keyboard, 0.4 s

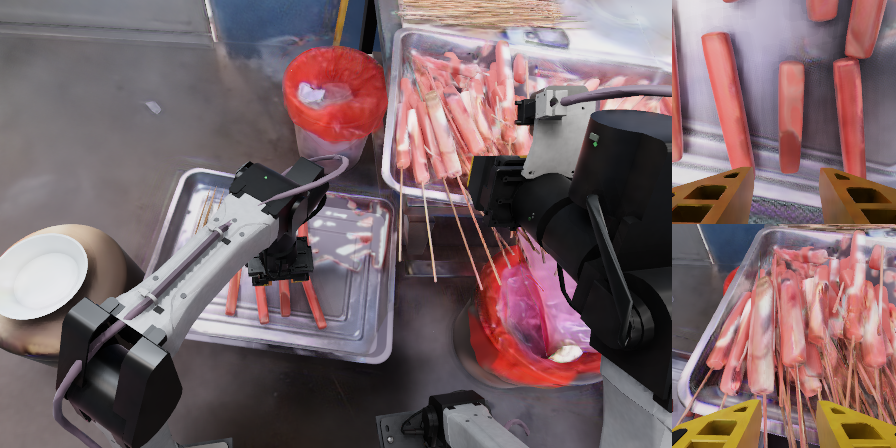R 206 360 281, -6 52 85, 100 0 7, 27. L -50 666 264, 0 100 -4, 99 1 13, 32. Camera 996, 6 87 49, 100 -6 0

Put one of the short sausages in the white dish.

L> f5 s1
